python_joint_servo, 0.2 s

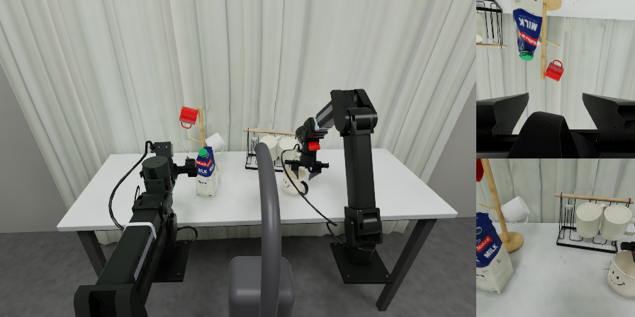R joints 8 122 78 -37 3 17, 412 -210 66, 16 -3 -99, 16 99 0, 42. L joints 1 2 0 -1 -1 -1, 245 269 252, 100 3 -7, -4 100 -5, 84. Camera -452 60 684, 85 0 -52, 1 -100 0
right.servo_j([0.135, 2.127, 1.366, -0.648, 0.049, 0.303])
right.gripper.move(0.042)
left.servo_j([0.010, 0.034, -0.001, -0.011, -0.026, -0.014])
left.gripper.move(0.084)

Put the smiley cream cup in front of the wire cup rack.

right.gripper.move(0.000)
